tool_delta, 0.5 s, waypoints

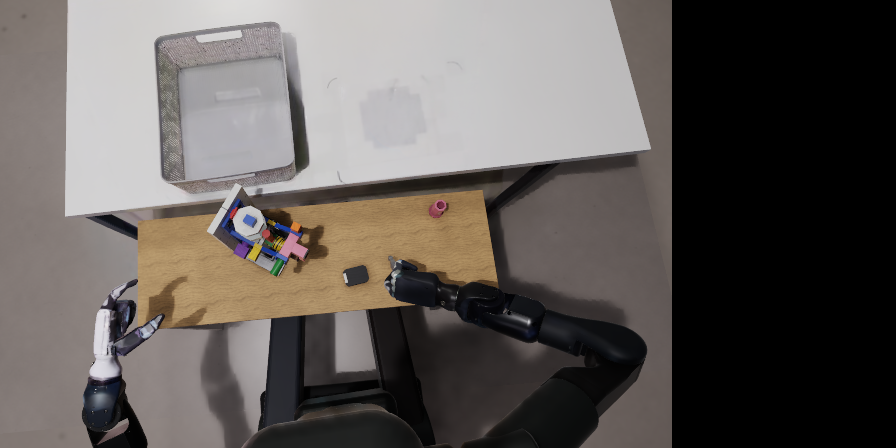R 130 1082 136, -23 93 28, -96 -17 -22, 13, tips -54 93 158, -58 129 170, -48 91 112, -66 101 104, -85 106 97. L -346 878 59, 83 -8 55, -54 -34 77, 67, tips -5 81 163, -6 166 169, 13 109 112, 26 107 111, 47 108 113. Camera 1061, -1 97 22, 100 1 0

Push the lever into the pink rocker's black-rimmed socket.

R499584464449533527487i500500500m500500500 L500500500500500500505t500501500i500499500m500500500
